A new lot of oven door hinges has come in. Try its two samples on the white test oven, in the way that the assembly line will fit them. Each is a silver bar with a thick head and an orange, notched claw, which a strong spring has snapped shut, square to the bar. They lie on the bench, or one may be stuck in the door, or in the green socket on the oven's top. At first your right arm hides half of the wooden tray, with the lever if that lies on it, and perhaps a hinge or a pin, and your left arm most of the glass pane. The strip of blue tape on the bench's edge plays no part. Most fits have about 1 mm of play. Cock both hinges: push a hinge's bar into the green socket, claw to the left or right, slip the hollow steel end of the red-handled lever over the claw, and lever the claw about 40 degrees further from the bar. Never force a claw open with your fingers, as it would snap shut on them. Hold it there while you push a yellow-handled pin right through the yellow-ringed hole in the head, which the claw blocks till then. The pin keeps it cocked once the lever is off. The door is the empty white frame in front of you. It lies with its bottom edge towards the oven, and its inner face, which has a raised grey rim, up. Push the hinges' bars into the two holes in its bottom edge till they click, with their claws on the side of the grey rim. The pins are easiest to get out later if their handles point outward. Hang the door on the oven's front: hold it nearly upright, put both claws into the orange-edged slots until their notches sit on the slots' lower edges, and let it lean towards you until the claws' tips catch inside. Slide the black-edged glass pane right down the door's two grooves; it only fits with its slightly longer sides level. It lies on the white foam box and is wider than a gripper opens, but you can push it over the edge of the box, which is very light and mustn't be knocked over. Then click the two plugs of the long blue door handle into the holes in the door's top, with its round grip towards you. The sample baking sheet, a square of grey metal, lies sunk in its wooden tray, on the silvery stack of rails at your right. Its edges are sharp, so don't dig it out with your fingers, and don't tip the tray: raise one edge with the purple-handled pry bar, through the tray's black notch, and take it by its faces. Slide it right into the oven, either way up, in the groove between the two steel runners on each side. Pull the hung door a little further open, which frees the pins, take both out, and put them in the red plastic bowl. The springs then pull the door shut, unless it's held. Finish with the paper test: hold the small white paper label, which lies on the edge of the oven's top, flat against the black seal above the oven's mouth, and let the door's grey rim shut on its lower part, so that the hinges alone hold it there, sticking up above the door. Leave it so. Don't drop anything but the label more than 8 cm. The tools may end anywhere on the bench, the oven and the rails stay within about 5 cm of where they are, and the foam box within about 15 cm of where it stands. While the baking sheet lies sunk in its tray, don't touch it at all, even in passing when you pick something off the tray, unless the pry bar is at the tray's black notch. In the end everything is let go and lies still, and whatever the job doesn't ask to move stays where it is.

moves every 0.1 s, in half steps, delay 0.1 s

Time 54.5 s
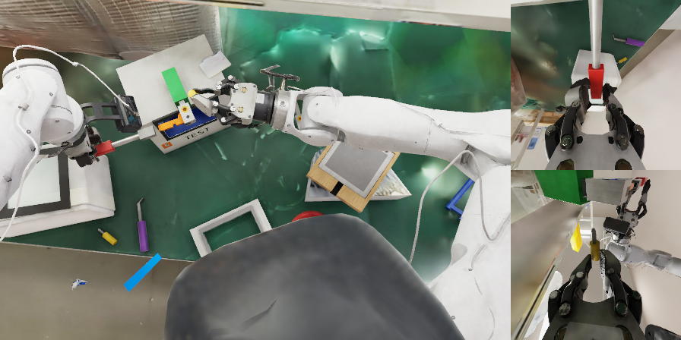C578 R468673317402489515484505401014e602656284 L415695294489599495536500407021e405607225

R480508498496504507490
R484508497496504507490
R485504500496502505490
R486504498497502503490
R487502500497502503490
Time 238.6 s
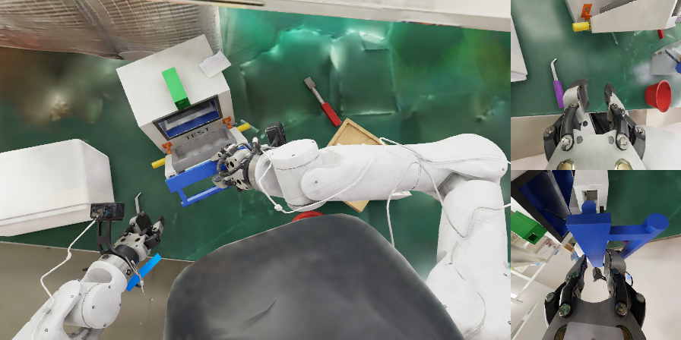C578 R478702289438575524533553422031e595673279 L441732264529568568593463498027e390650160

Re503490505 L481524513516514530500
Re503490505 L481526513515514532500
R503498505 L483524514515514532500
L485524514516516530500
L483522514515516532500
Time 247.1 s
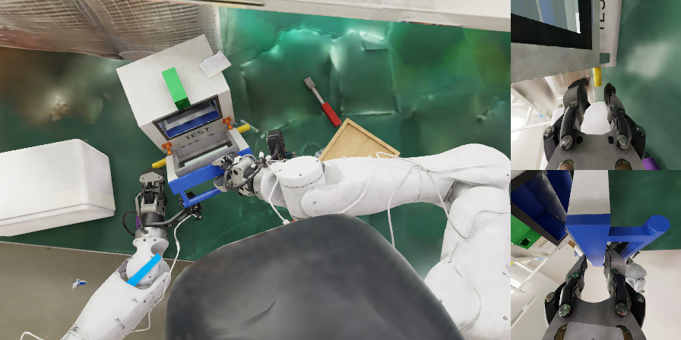C578 R478711289433567531529562427031e599676275 L436745296500524597512596476027e405683179

L494504513
L500504515
L504502516
L504502516
L502502515
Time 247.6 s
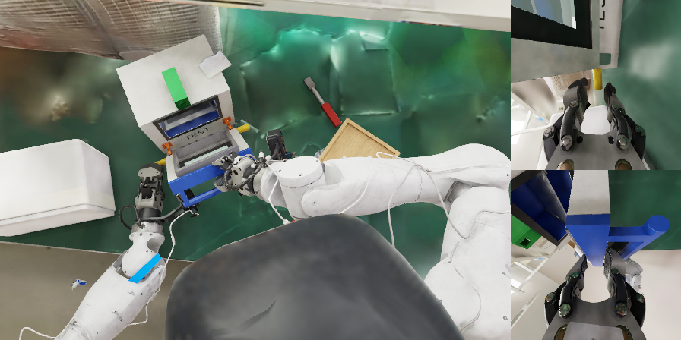C578 R478711289433567531529562427031e599676275 L435746298500524597511597476027e405683181

L502502515
L503502511
L503502505500500500473
L501502502500500500473
L501500502500500500485
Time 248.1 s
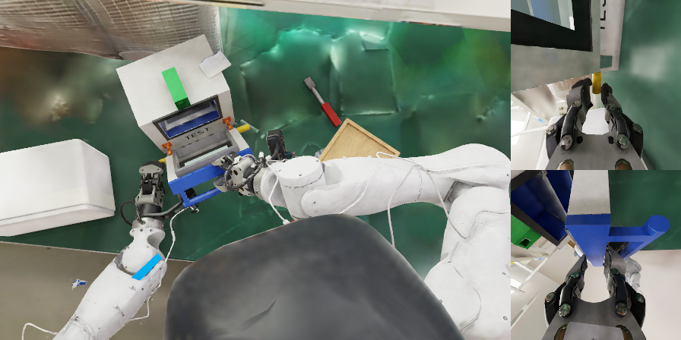C578 R478711289433567531529562427031e599676275 L435746301500523597511597477014e406684182

L502500501500500500487
L502500501500500500487
L502500501500500500487
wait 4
L481500492
L462500482
L459498454494504500490
L476496434487508500490
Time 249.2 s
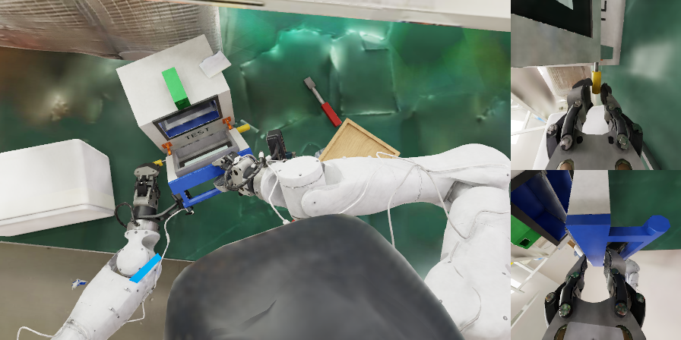C578 R478711289433567531529562427031e599676275 L431746298501524597511596476014e404682180

L491496447490506499490
L506496445486506498490
L518494434482510497490
L519492424482510497490
L512496453489506497490
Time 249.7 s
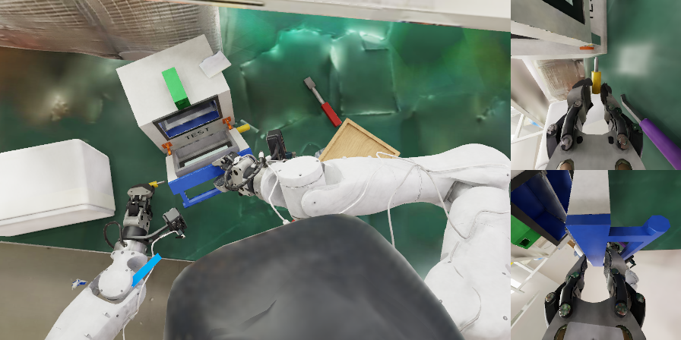C578 R478711289433567531529562427031e600676275 L431744282508537593510592462014e396671171

L527496460487506494490
L545492455481506492490
L554492445480506490490
L561490456481506488490
L567490466479504485490
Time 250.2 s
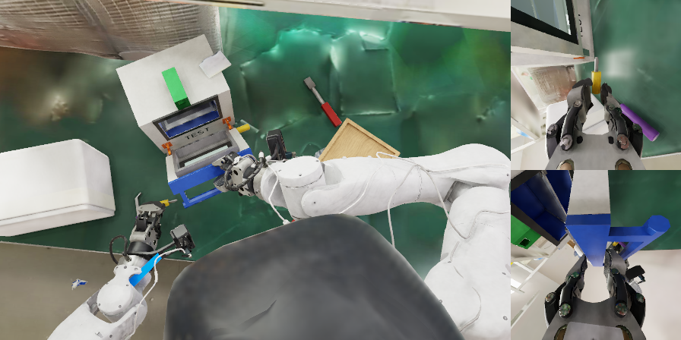C578 R478711289433567531529562427031e600676275 L441743271515550585514584448014e393665167

L573484474482502484490
L544490484490502491490
L547490489490502491490
L562490487485502487490
L580480491485502481490
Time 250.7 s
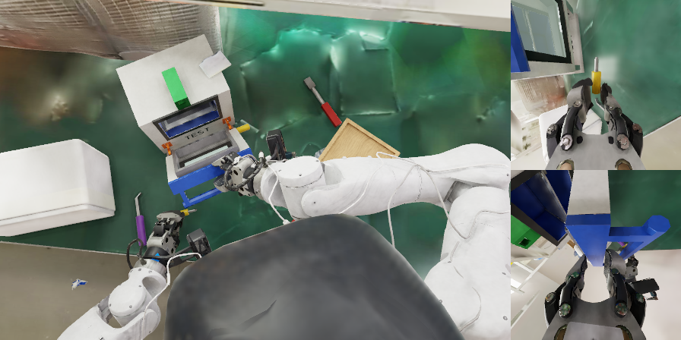C578 R478711289433567531529562427031e600676275 L455741266521559578522575437014e394665168

L547486495491500489490
L547484497491502489490
L561484493486500485490
L577476494486502483490
L551484497493502489490
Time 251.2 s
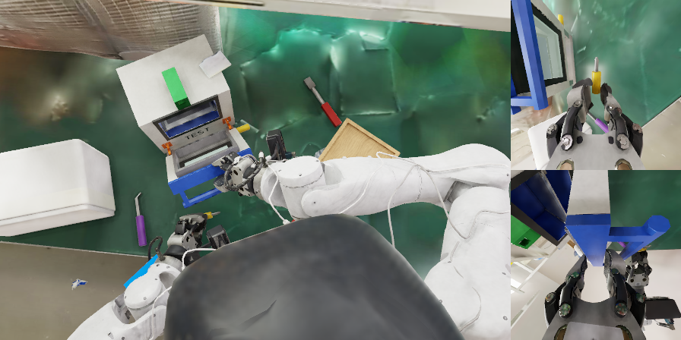C578 R478711289433567530529562427031e600676275 L470738264529565570530563428014e396670170

L549486496491502489490
L559488491485500487490
L576478491484502483490
L549484496491502489490
L548488494490502491490
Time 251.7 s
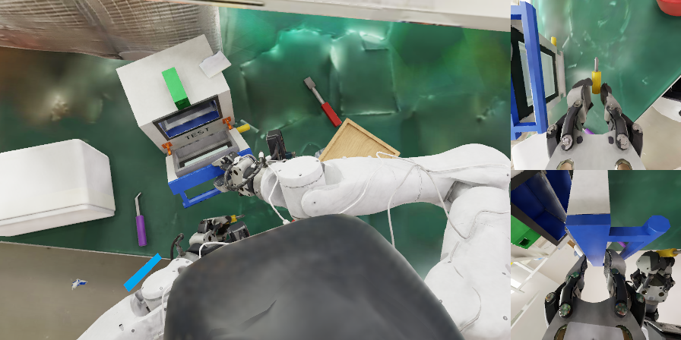C578 R478711289433567530529562427031e600676275 L483736262536569563535552422014e400676174

L561494485484502489490
L578488484483504487490
L549492490490502493490
L549498490488502492490
L562504483482504490490
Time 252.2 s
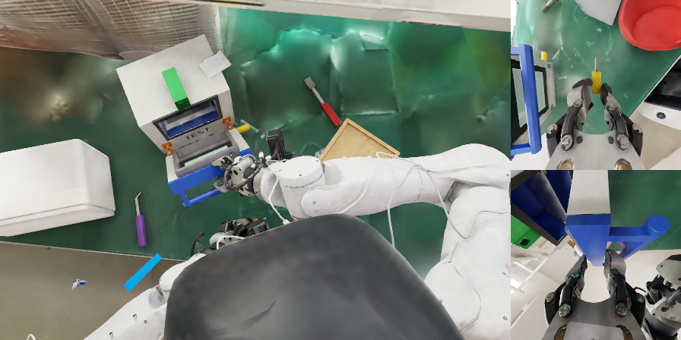C578 R478711289433567530529562427031e600676275 L496734260542573554538539416014e406684179

L577502481483506488490
L545502489489502495490e532526512
L545506489487502494490e536526511
L560512482483504493490
L575512481482504490490
